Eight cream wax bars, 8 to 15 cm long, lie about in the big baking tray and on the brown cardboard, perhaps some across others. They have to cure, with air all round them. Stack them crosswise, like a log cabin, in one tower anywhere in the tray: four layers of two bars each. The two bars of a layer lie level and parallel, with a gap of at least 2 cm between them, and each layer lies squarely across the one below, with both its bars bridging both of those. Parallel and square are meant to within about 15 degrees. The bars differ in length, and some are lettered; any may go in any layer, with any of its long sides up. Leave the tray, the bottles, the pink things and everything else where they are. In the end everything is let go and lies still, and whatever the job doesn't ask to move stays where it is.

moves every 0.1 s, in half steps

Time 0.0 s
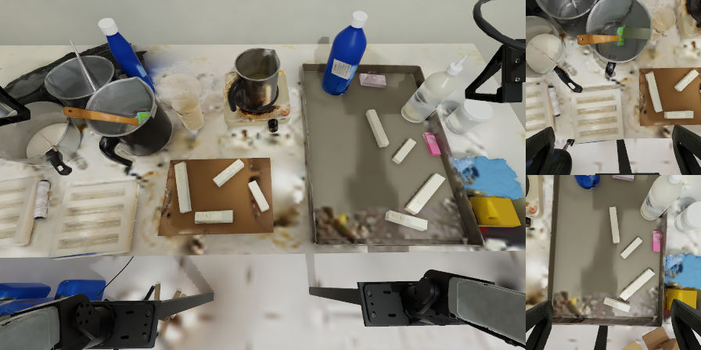C565 R590564311498589546600500504098 L411565300500590544600499501098

R500508504500500500460 L504508500500500500461
R501514509498500499460 L508514501500498500461
R501548532494498500477 L529550503502494501479
R501580554489496500500 L548578503506492500500
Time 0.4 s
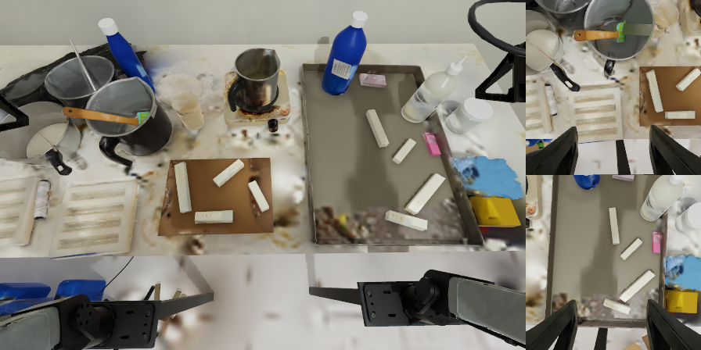C565 R590568313498589545600500505058 L414571300501591541600499502060

R501620582485494501500 L570608503510488502500
R500638601485494499500 L572616514516482502500
R502640612490492498500 L574622526520476503500
R503636617493492497500 L572624536523472502500
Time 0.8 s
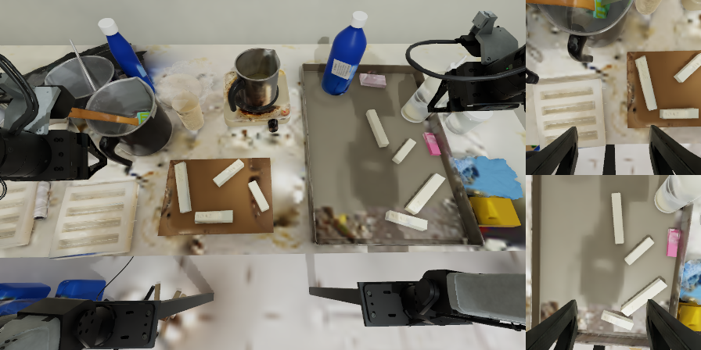C565 R590591326495594533600502508058 L428595297499592539600500502060

R503634617495492496500 L572622540527468502500
R501636616493492495500 L572620542530466501500
R500638611491492495500 L573620545529466498500
R501638610491490496500 L573622545527466497500
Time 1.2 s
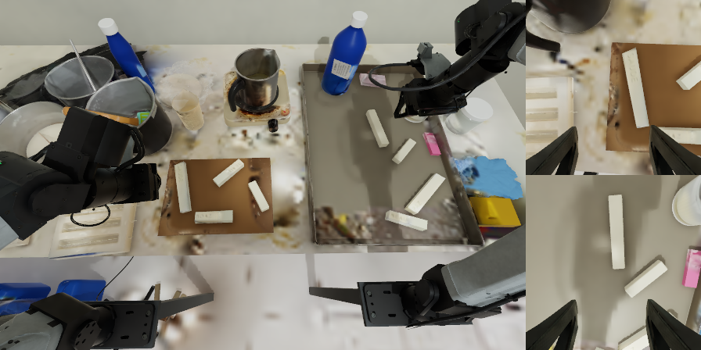C565 R590616342495597523599503510058 L441619297493590542600503509060

R502616601495490496500 L562606545527470497500
R500598590500492496500 L552590543527472497500
R499572559501492496500 L530558546526478495500
R495556536503494497500 L514540542521482495500
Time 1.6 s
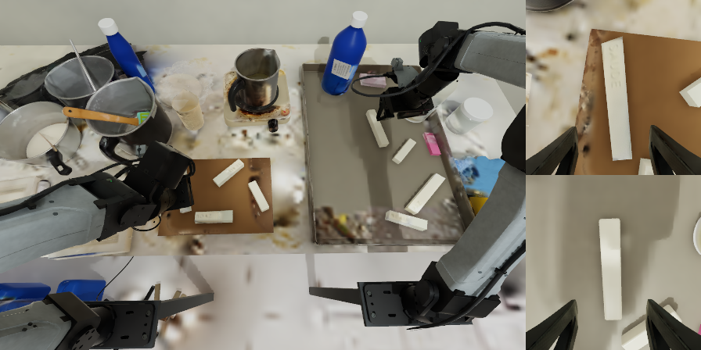C565 R591633354495598521599502512058 L449636301489588546598502518060

R495534518 L503516531517488496500
R496520511 L498506521513492499500
R494518500 L494502510508494501500
R492520493494496500500 L490504503505494504500
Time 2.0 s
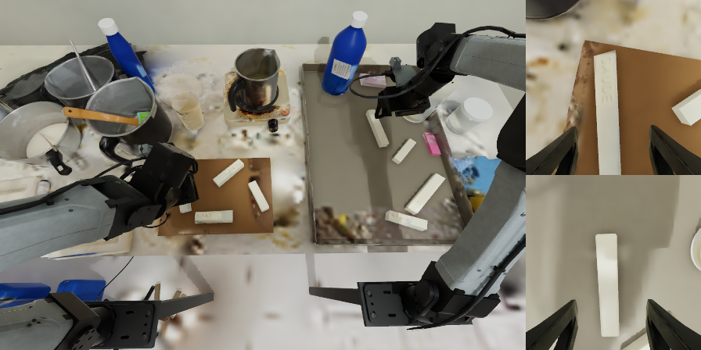C565 R591634357496597525599501512058 L451637304491585551598498520060

R491520490492496499500 L489506500502494505500
R492520488492496499500 L488506498500496506500
R492518488492496499500 L489506496498496506500
R494514489494496500500 L493504495
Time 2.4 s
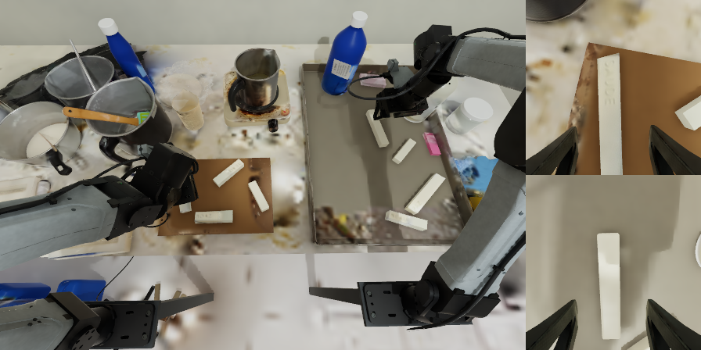C565 R591636357496597523599501513058 L450637305489585552597499522060

R497510490494498500500 L495504496
R499506491 L498504495
R500504494 L498502495
L500502496
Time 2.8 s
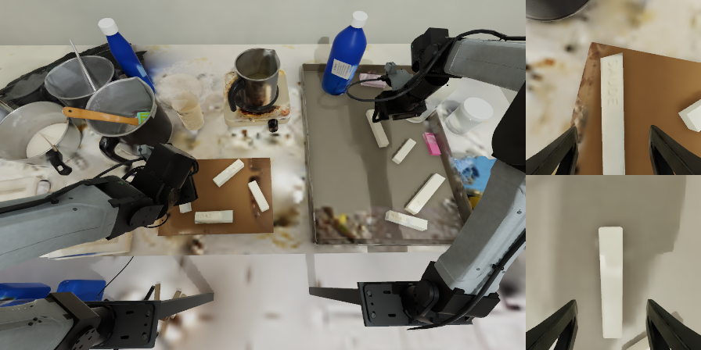C565 R590637356496598521599501514058 L449638305488585551597500523060

hold
hold
R499496502
R499496504
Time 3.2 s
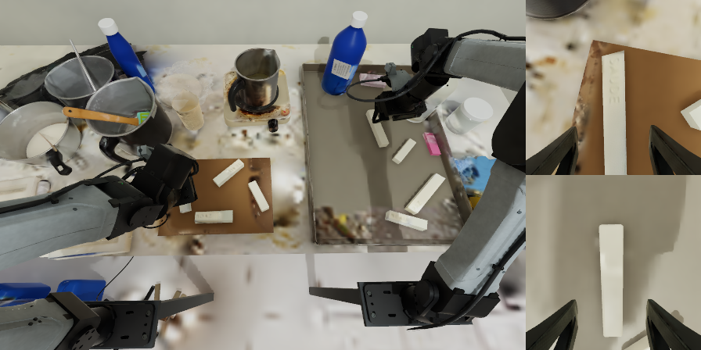C565 R590637356496598520599501514058 L449638304487585551597501523060

R500496504
R500496504
R500496504
R500496504
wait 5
R501506498
R501510498
R501528498
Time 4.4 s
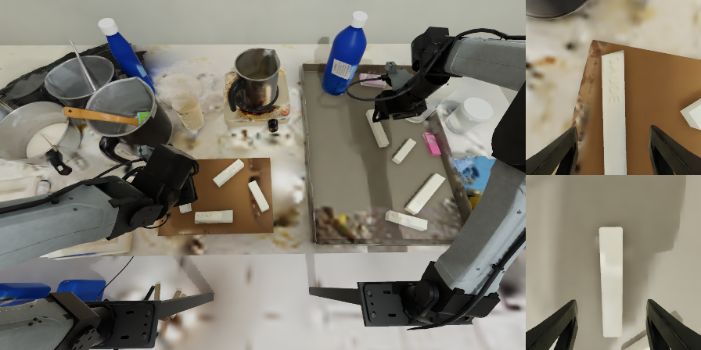C565 R590637356496598521599501514058 L449638304487585551597501523060

R501548498
R501564498
R501574496
R501558498
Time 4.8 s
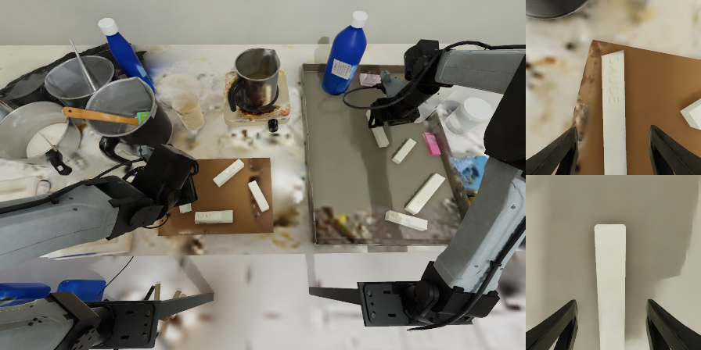C565 R590645356496598520599501514058 L449638304487585551597501523060

R501538503
R501518503
R501508503
R499508497
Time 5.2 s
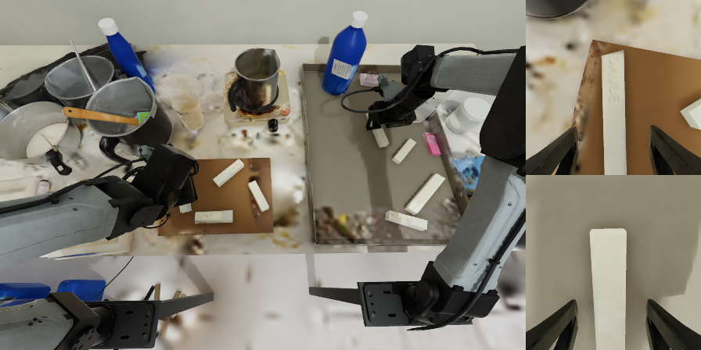C565 R591647357496598521599501514058 L449638304487585551597501523060

R500510494
R500510494
R498510493
R498508493499500502460
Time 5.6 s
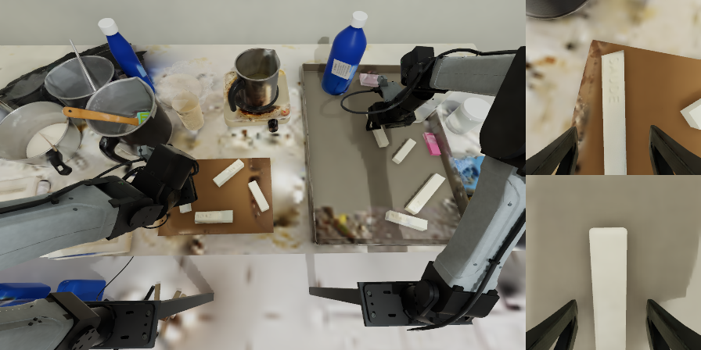C565 R591648357496598521599501514048 L449638304487585551597501523060

R500504494500500500460
R501500498502500501461
R500500500502500501477
R500500500502500501478
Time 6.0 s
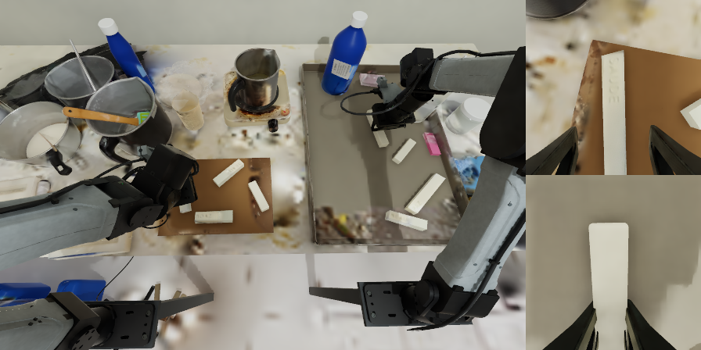C565 R590648356496598521599501514023 L449638304487585551597501523060

R500500500502500501478
R503490499
R503482499
R503454499
R501424498
R493412480502504501490
R487404467504508500490
R468416428507516498490
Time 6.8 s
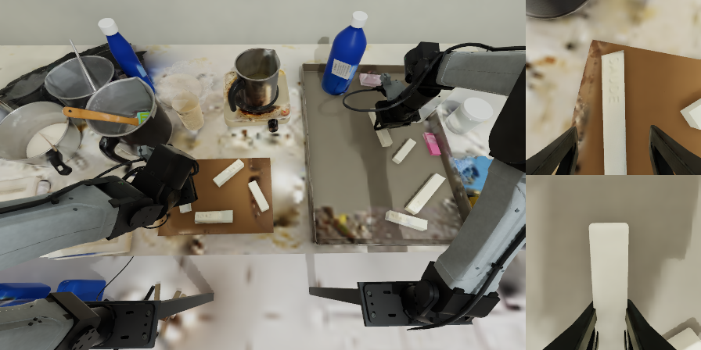C565 R589642352496598520599501513023 L449638304487585551597501523060

R450442389504524500490
R438464359504532501490
R436470358506538500490
R439466368513542499490
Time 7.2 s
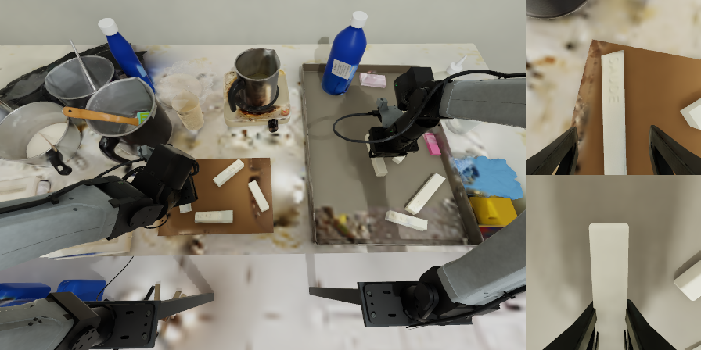C565 R578639325498599514600501502023 L449638304487585551597501523060

R441464375515546499490
R443472380515546499490
R447480381513548501490
R461506410511542500490
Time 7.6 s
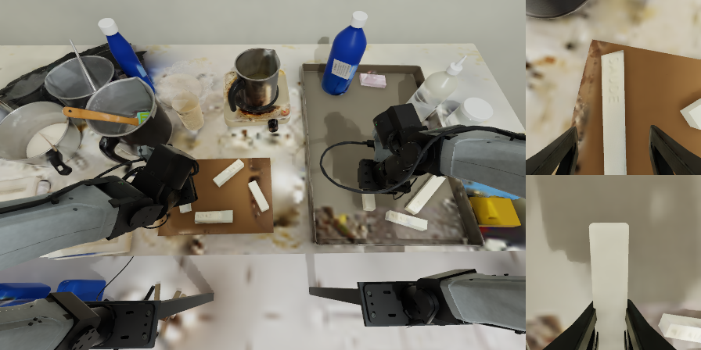C565 R567638302502598517599501488023 L449638304487585551597501523060

R477524438508538501490
R495534474507530498490
R501530498509522499490
R502514518511514500490
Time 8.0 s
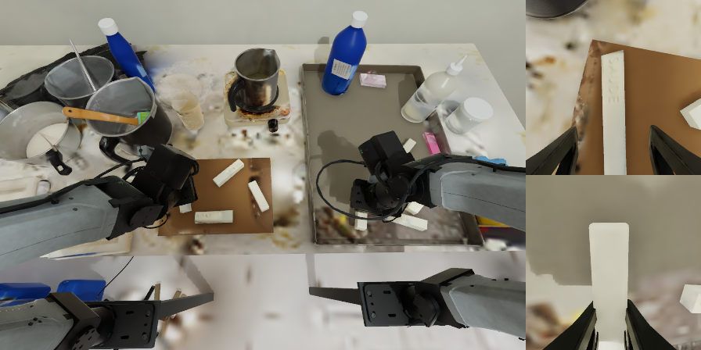C565 R565644294504599516597500477023 L449638304487585551597501523060

R501504520511510500490
R502494518509506499490
R504494512507506498490
R503494508505504498490
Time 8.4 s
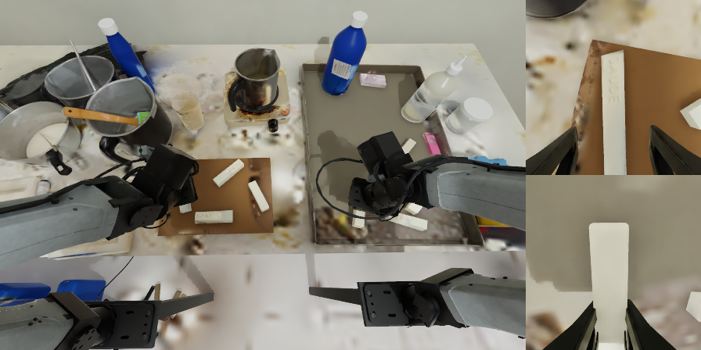C565 R565644295504598519597501475023 L449638304487585551597501523060

R504494506505504498490
R505494504
R503496503
R501494503
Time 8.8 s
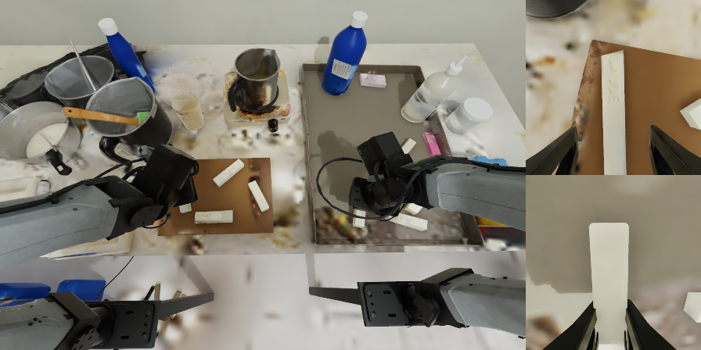C565 R566644296505598520596500474023 L449638304487585551597501523060

R499494504
R499496504
hold
hold
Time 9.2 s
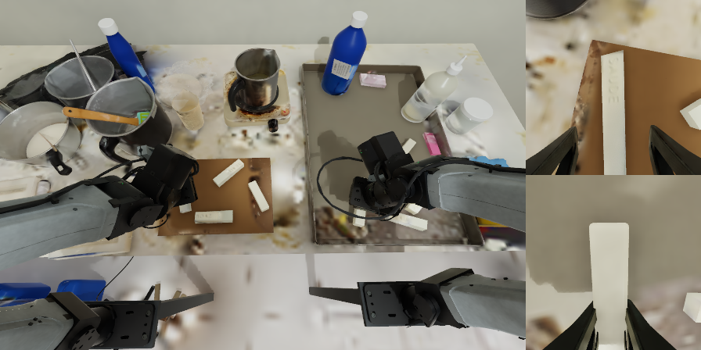C565 R566644296505598521596501473023 L449638304487585551597501523060

hold
R500502500 L501502503
R500506500497500501490 L500508504502502501500
R500520500 L500526511
R501532498 L499542515
R501534496 L494556517
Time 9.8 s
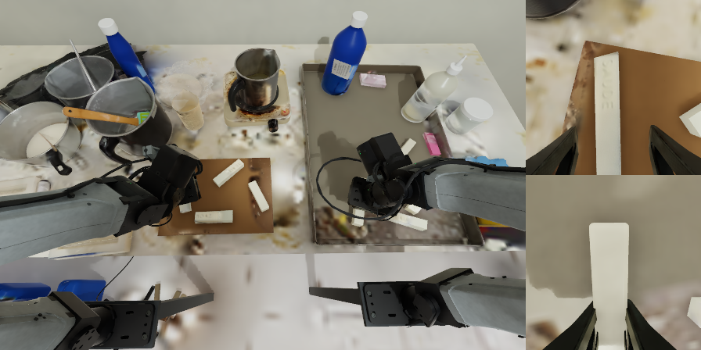C565 R566646296505598521596501473023 L451641306488585552597500522060

R500528496 L490560515
R499516502 L489546511
R499510504 L487532506
R499510497 L489516500
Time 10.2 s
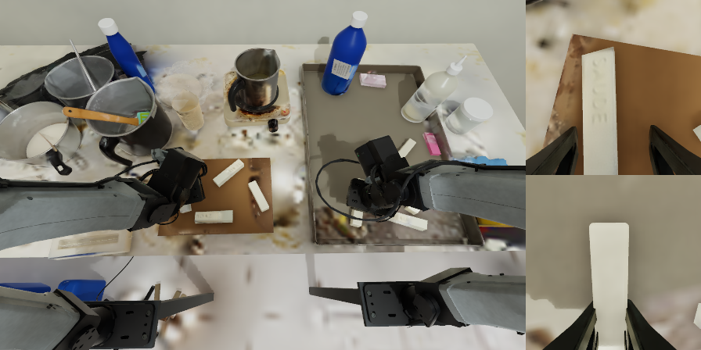C565 R565647297505598522596501473023 L451648309489585552598500521060

R501510496 L488510498
R502510494493500502490 L485512490
R501510492493498502490 L482514487
R500508494493498502490 L482514487496498505500
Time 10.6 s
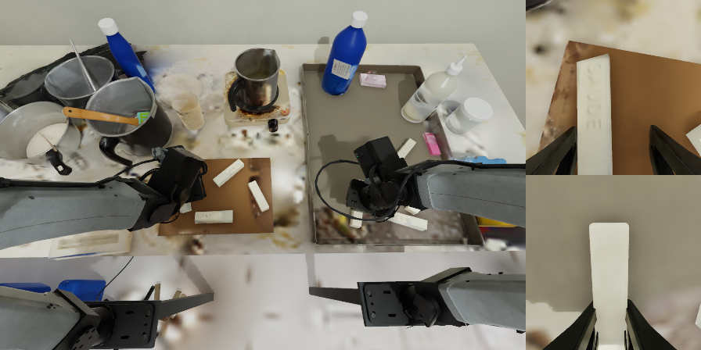C565 R566648296505598520596501473023 L452647310490584554598498521060

R499504497 L480514486496498505500
R498502499497500501519 L483512487496498505460
R498502499497500501519 L488508493497500503460
R498500499497500501517 L494502498499500502460
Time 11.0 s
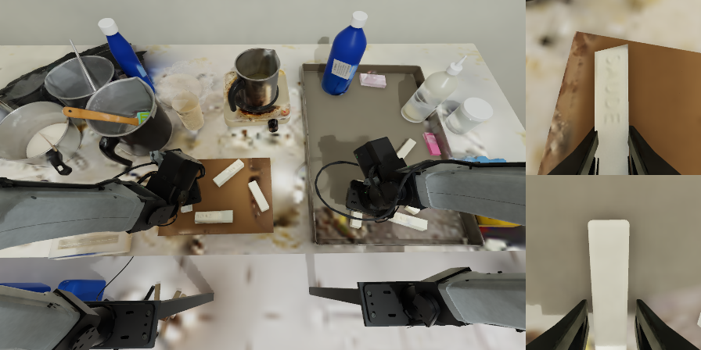C565 R565649296504598519596501474040 L450649308488585552598500522024

L496500499499500502476
R499496504 L496500499499500502477
R499496504 L497502497499500502477
R500486504 L498492499
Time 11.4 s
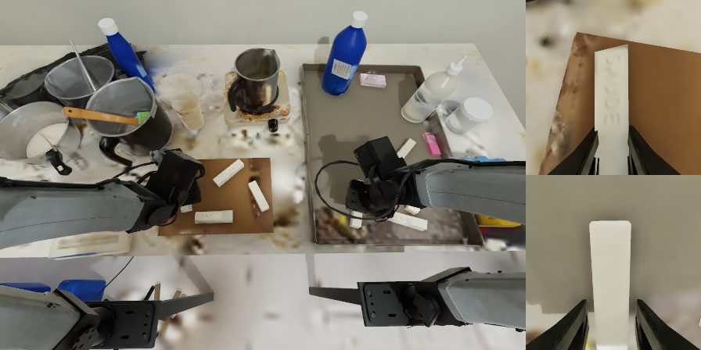C565 R565649296504598519596501474040 L450649308488585552598500521024

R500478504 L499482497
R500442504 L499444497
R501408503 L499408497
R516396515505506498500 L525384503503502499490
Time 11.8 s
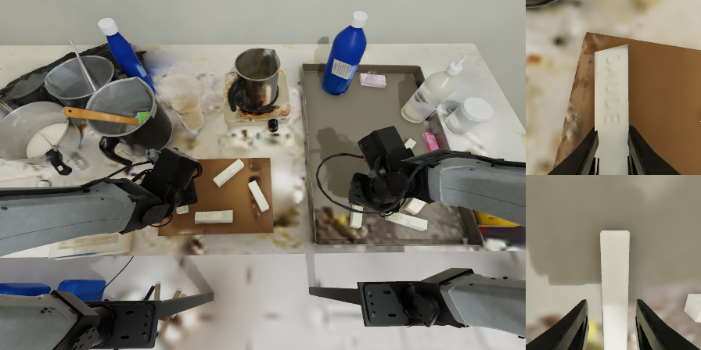C565 R565640298503598521596503473040 L449643307487585551598502521024

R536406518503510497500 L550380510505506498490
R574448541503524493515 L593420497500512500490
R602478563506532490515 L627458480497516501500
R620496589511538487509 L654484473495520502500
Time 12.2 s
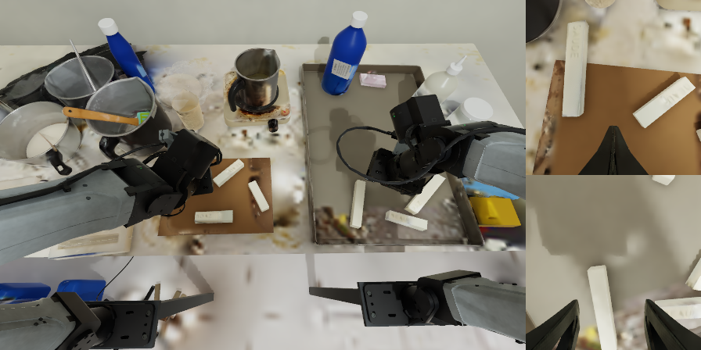C565 R576630307507597524591503459055 L465631308494584554599500511000

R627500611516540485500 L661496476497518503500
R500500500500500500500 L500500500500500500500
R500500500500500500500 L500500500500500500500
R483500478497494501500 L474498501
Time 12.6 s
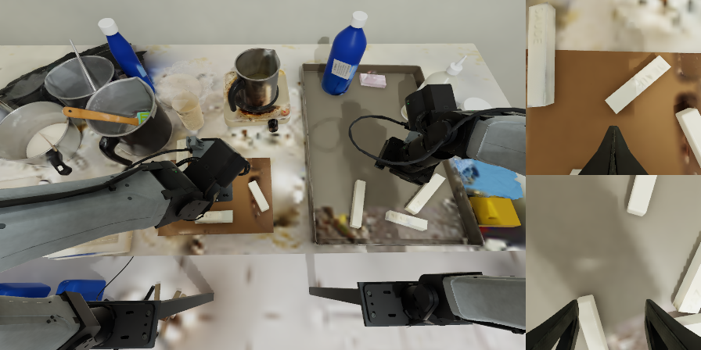C565 R582631312511596524588502453055 L472634306494586551600503508000

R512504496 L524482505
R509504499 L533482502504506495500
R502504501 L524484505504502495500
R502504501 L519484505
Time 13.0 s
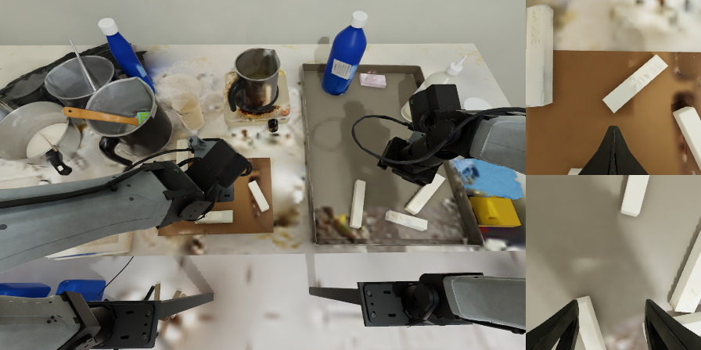C565 R584631312511597524587502451055 L473634306494586551600503506000

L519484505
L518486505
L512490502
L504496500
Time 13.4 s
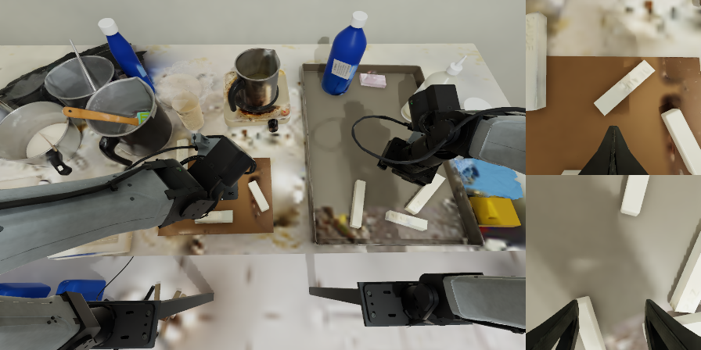C565 R584631312511597523587502451055 L476632306497585553600501505000

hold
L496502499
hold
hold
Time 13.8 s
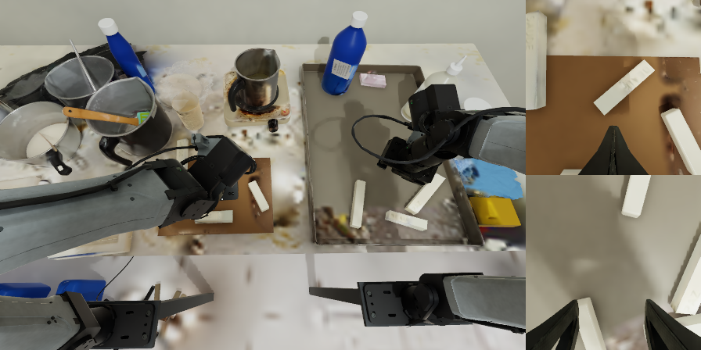C565 R584631312511596524587502451055 L476632306497585552600501505000

hold
R509502493498504499500 L490500503500500500540
R517502489498506499500 L482500508502500501540
R556504476496518500500 L445500526506498500540
R591502464493528502500 L412500541510498502519
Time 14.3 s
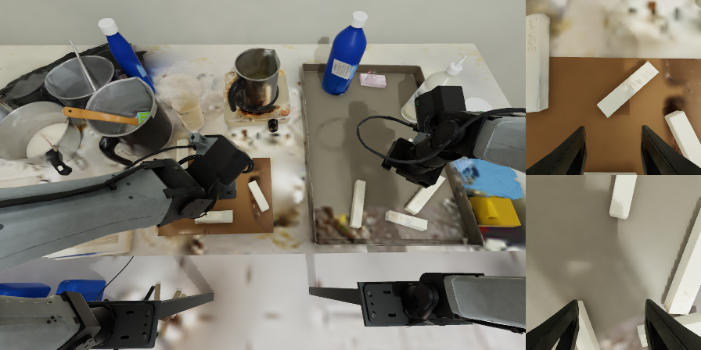C565 R589632311513597522584501446055 L472633308495585553600502507051

R621502452492536503500 L372498560515496501512
R628500444492538505500 L364488575522500498500
R596510451493528506500 L395492573523504496500
R562520466493516506500 L425500568523510496500
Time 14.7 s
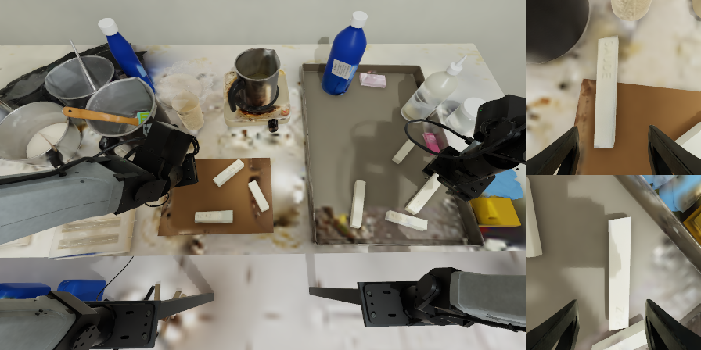C565 R611633303518597515569499427055 L448634317488582556599503516058

R521526484495504507500 L472508551519514496500
R501530496498498506500 L496518537512516496500
R493518502502498505500 L509520523508512497500
R494508504504498506500 L506514513505510498500
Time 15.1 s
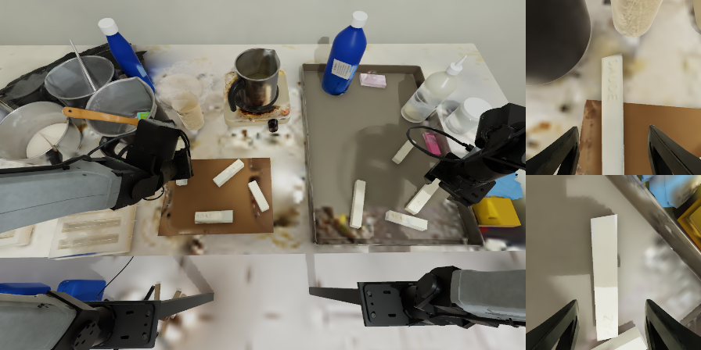C565 R613637301517598512568497427055 L447637322491579560599502512058

R496502505504498506500 L502504507505506498500
R494500504502500505500 L499502504503504497500
R493500502 L497504501
R493500502 L497506501
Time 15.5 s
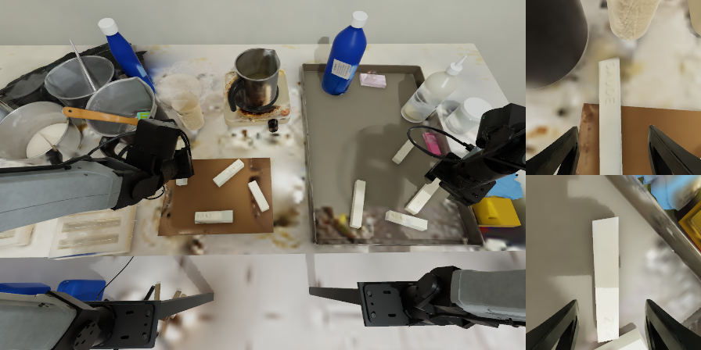C565 R613637302517598513569498427055 L447636323492578562599501510058

R493500502 L497504501
R496500500 L498504499
hold
hold
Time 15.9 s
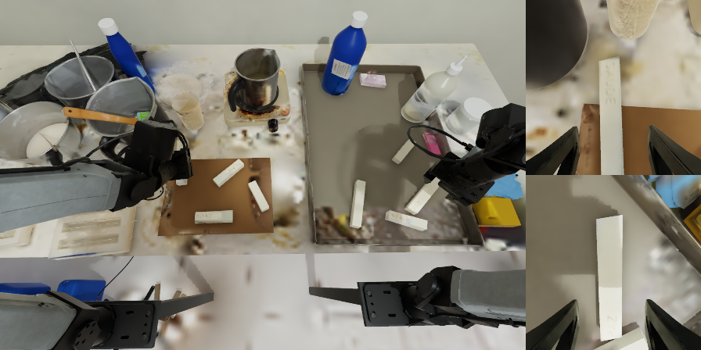C565 R612637302515598514569500427055 L447637323494578562600501509058

hold
hold
L497504501
L497510503
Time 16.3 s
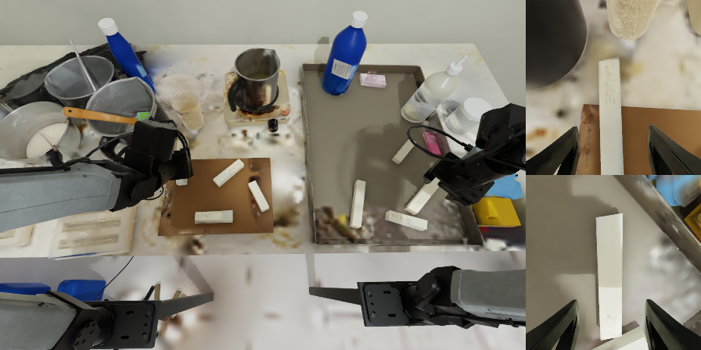C565 R612637302515598514569500427055 L447637323494578562600500509058

L496528511
L495544519503498499500
L495554524
L497554529
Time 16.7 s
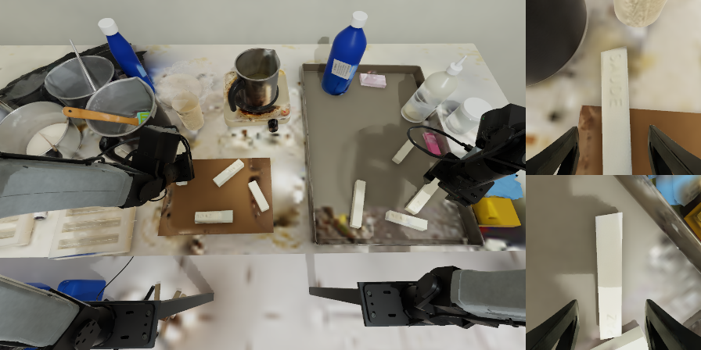C565 R612637301515598513569500427055 L445646324492580560599502511058

L502532529505500498500
L507512526508502497500
L509492523510502497500
L508492518505502498500
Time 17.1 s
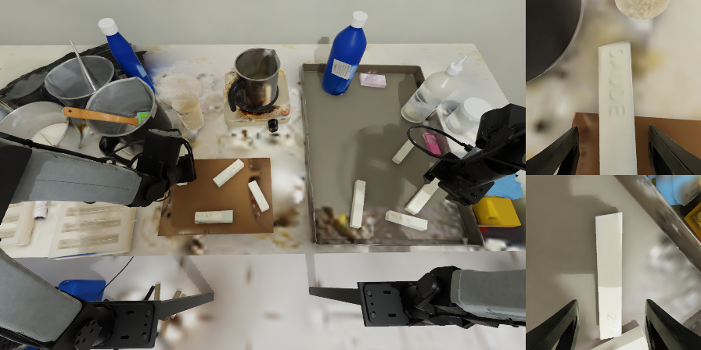C565 R612637301515598513569500427055 L445650326493579561599501510058

L506492513
L505494510
L504494512
L504494512
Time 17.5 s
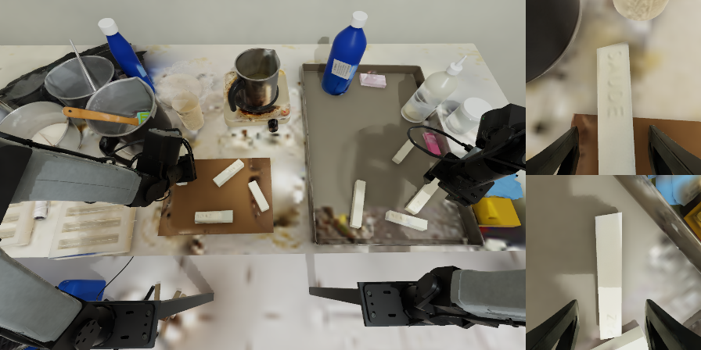C565 R612637301515598513569500427055 L445650326494579561600501510058

L504494512503498499460
L503494510503498499460
L501496503502500501461
L500500500500500500476
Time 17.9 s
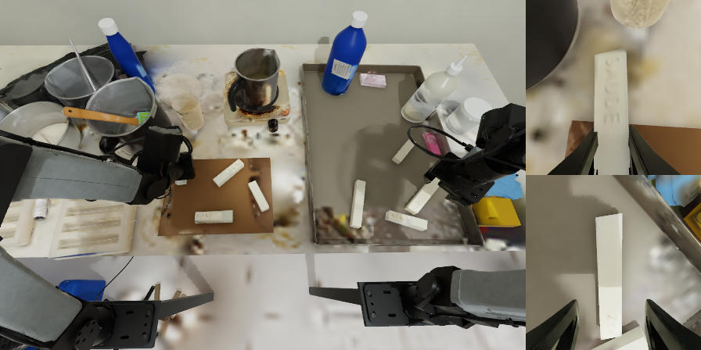C565 R612637302515598514569500427055 L445649328494578562600500510024

L500500500500500500477
L500500500500498500477
L500490500
L500480500
L500442500
L502406501
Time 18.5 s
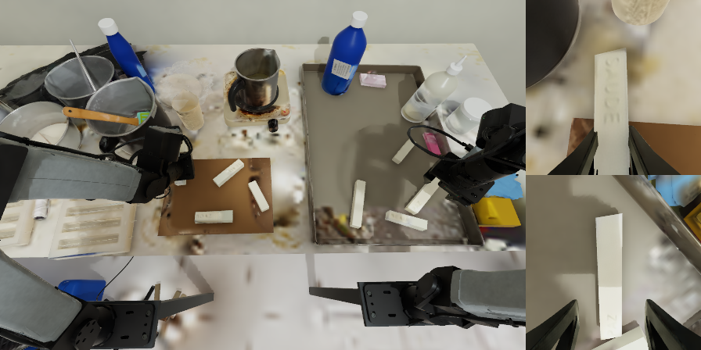C565 R612637302515598514569500427055 L445647327493579561600501510024

L523384496504502500490
L543384493
L584430470499508502490
L620470449492512503490
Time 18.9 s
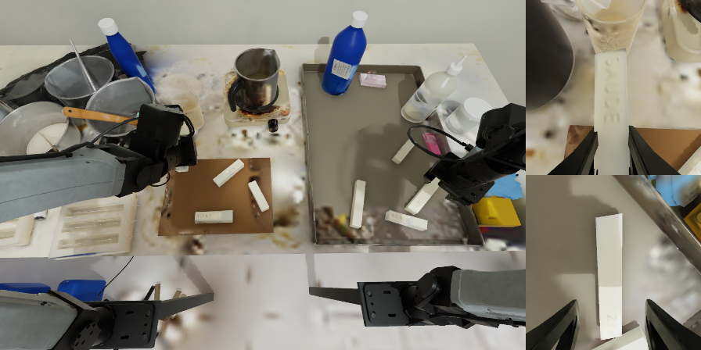C565 R612637302515598514569500427055 L455631328498576565600499505024

L643494439492514503490
L651498442495510502490
L648502449497506503490
L647502451499506504490
